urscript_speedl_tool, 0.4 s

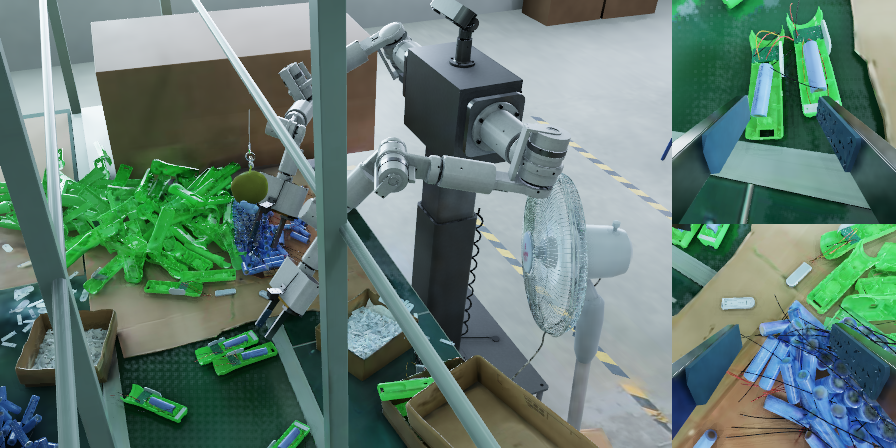R -208 1174 1642, -33 81 -48, -81 1 58, 72. L -182 1240 1338, -57 71 -42, -47 14 87, 54. Camera 1289, 0 56 83, 100 0 0

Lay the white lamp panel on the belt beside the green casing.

speedl(in_tool([0.000, 0.000, 0.000, 0.00, 0.00, 0.00]), a=5) # right
rq_move(59) # right
speedl(in_tool([0.044, 0.131, -0.016, -0.24, -0.13, -0.19]), a=5) # left
rq_move(110) # left
